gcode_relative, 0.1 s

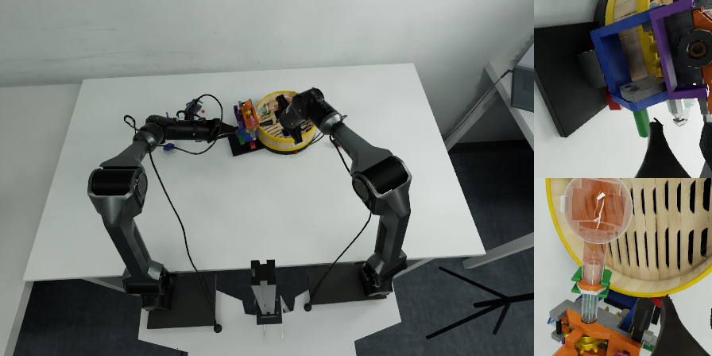R 433 -74 156, 38 23 -90, -83 -34 -44, 29. L 437 96 139, 28 -81 -51, -18 -57 80, 29. Camera -144 -4 924, 46 -1 -89, -6 -100 -1

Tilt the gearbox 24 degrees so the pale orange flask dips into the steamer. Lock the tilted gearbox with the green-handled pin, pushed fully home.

T1 G91 G1 X-0.1 Y2.6 Z2.2 A1.0 B-0.1 C-0.3 S29.6
T2 G91 G1 X-1.3 Y0.5 Z-2.1 A-0.4 B1.3 C0.6 S28.5
